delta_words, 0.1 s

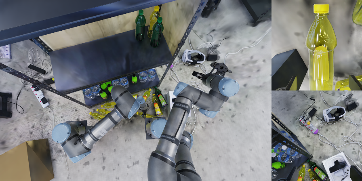R 413 836 317, 6 87 49, 92 14 -37, 87. L 120 1552 156, 25 91 -32, 33 22 92, 87. Camera 1677, 0 97 26, 100 0 0

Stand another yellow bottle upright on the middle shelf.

R right 0 tipaway 0 close 1 L right 3 down 7 near 3 tipaway 0 open 1
